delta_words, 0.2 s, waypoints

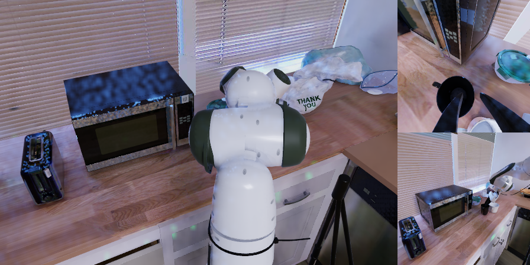R 118 750 936, -42 87 26, 50 -1 86, 43. Camera 848, 0 62 78, 100 0 0

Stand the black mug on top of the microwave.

R left 5 down 13 away 7 tipnear 1 ccw 1 tipleft 1 close 1
